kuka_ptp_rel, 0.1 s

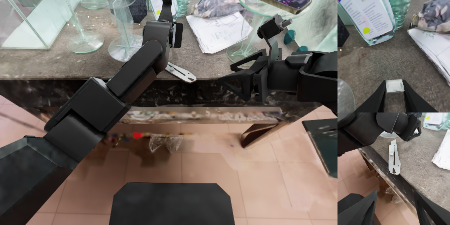R joints -46 59 61 -131 -66 -16 38, 483 -121 91, 55 65 -53, 76 -65 -1, 57. L joints 43 -5 -44 84 20 35 -56, 717 23 42, 84 -15 -51, -17 -99 2, 26. Torso joints 140. Base. Camera 221 24 354, 50 0 -86, 1 -100 1

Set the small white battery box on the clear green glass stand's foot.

R: GRIP(58.0)
L: PTP_REL {A1 -1.28, A2 -0.06, A3 -0.03, A4 2.46, A5 -4.83, A6 3.14, A7 -3.13}
L: GRIP(20.8)
